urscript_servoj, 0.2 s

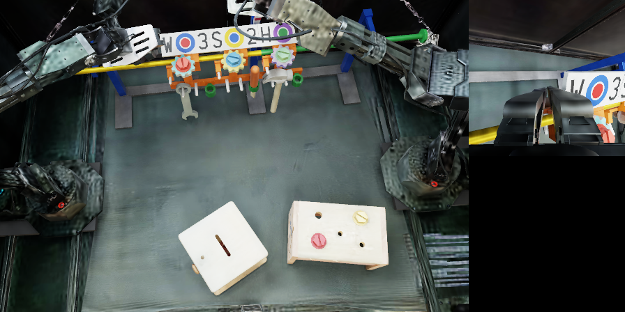R joints -20 15 -35 -43 87 62, 292 -57 379, 75 5 -66, -6 100 2, 18. L joints 37 -21 25 15 42 -66, 259 175 269, 54 -45 -71, -7 -86 50, 0. Camera -309 23 1003, 37 -1 -93, -6 -100 -2
servoj([-0.3408, 0.2573, -0.6070, -0.7586, 1.5123, 1.0845]) # right
rq_move(184) # right
servoj([0.6396, -0.3629, 0.4441, 0.2558, 0.7351, -1.1510]) # left
rq_move(255) # left

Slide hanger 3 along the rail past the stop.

servoj([-0.3337, 0.2564, -0.6070, -0.7599, 1.5119, 1.0897]) # right
rq_move(255) # right
servoj([0.5255, -0.2893, 0.3913, 0.4493, 0.6946, -1.4373]) # left
